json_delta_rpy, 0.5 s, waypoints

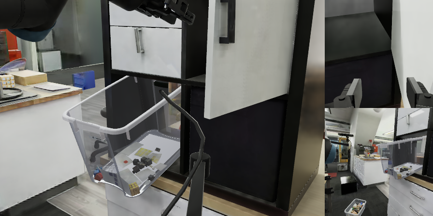R 456 -360 560, 88 -24 -41, -25 -97 1, 46. Camera -113 -741 570, 77 57 -28, 59 -80 0

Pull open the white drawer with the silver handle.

{"arm": {"position": {"x": 161.6, "y": 139.1, "z": -42.7}, "rotation": {"roll": -5.2, "pitch": 1.0, "yaw": 8.5}}}
